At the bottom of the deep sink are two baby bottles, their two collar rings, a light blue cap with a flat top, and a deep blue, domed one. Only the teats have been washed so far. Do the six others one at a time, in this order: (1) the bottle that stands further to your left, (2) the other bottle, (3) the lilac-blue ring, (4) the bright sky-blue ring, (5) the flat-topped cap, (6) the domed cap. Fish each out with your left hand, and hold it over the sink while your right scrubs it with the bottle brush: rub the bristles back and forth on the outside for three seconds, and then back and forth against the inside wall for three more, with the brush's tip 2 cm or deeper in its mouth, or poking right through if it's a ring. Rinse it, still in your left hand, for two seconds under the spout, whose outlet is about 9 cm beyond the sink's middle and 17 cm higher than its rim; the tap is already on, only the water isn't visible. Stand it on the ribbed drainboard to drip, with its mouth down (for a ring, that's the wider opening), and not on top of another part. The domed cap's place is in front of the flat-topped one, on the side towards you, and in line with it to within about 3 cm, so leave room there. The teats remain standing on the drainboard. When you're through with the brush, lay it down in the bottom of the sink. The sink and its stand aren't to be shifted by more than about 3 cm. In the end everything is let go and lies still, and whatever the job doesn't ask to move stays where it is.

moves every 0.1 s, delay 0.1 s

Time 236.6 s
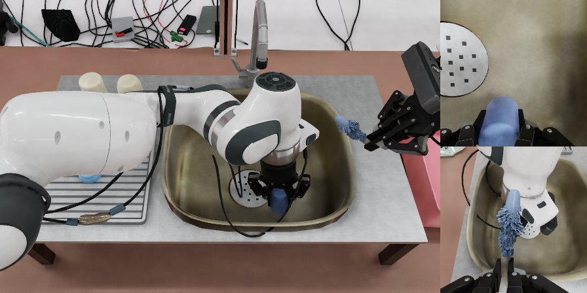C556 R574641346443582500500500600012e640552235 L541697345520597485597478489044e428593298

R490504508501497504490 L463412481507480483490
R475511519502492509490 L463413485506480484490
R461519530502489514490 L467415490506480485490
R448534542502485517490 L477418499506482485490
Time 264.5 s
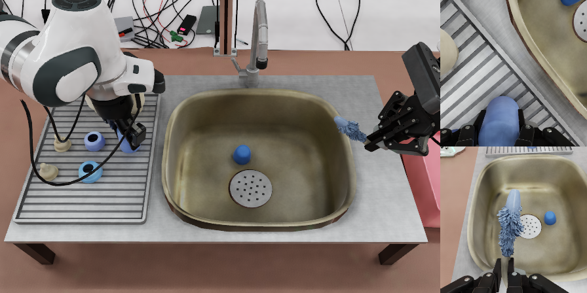C556 R574641345442582500500500600012e638552234 L453671368501600499576499435044e389556278

L500499503
hold
hold
L500499498
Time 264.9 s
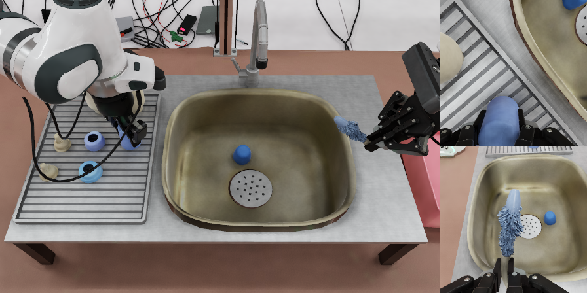C556 R574641345442582500500500600012e638552234 L453671370501600500577499436044e389557280

L500499497
L500499497
L500499498
L499499498
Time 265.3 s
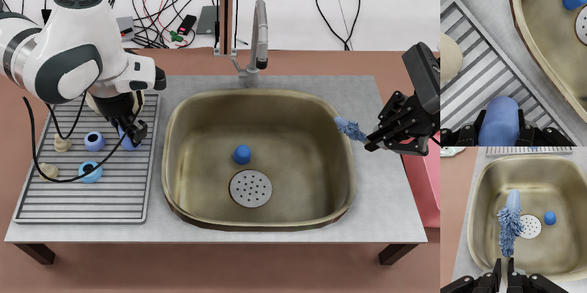C556 R574641345442582500500500600012e638552234 L453671370501600500577499436044e389557280

L498499498
L498499499
L498499498500500500531
L499499499500500500531
L499499499500500500531
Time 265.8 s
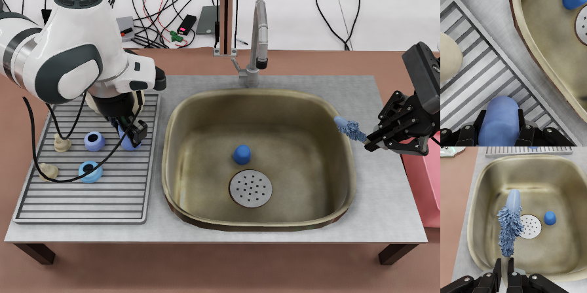C556 R574641345442582500500500600012e638552234 L453671370501600500577499436047e389557280

L499499498500500500524
L499493499500500500511
L499487499
L499469499
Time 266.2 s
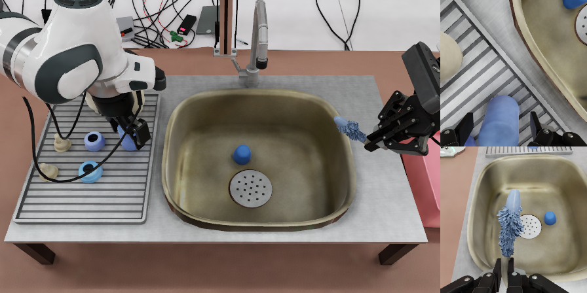C556 R574641345442582500500500600012e638552234 L453671369501600500577499436074e389557279

L500452499
L519451491505498499500
L538457482509496499500
L560479469513493499500
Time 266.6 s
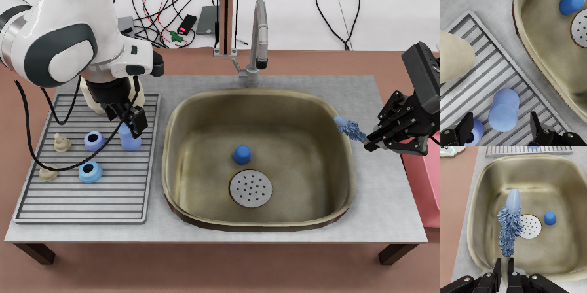C556 R574641345442582500500500600012e638552234 L454659369500600502578501437074e388555275

L571499461516491500500
L577514459519490500500
L577521460520490499500
L578525467519489498500
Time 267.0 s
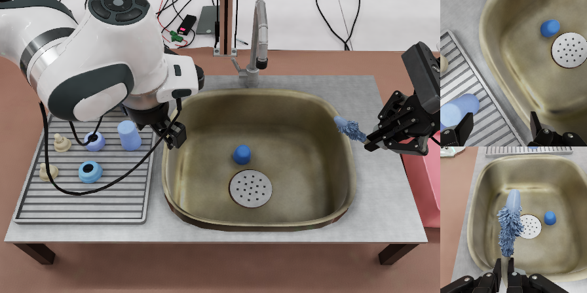C556 R574641345442582500500500600012e638552234 L477656356497597523584515448074e392555270

L580528474517489497500
L580539495514488495500
L581548513510487493500
L570557538504486492500
